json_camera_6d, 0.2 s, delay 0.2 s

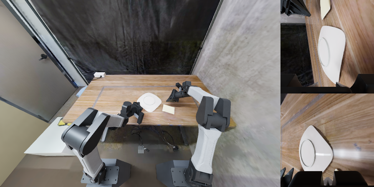R 250 71 728, -58 20 79, 76 49 44, 0. L -19 101 711, 66 -18 73, -23 88 42, 40. Camera 650, -2 -69 -72
{"right": {"position": [0.250, 0.071, 0.728], "rotation": [0.298, -0.850, 0.435, 0.756, 0.488, 0.436], "gripper": 0.000}, "left": {"position": [-0.019, 0.101, 0.711], "rotation": [0.719, 0.442, -0.537, -0.225, 0.878, 0.421], "gripper": 0.040}}

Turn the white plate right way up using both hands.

{"right": {"position": [0.201, 0.029, 0.779], "rotation": [0.259, -0.932, 0.253, 0.845, 0.346, 0.407], "gripper": 0.000}, "left": {"position": [-0.017, 0.110, 0.730], "rotation": [0.707, 0.515, -0.485, -0.264, 0.828, 0.495], "gripper": 0.041}}
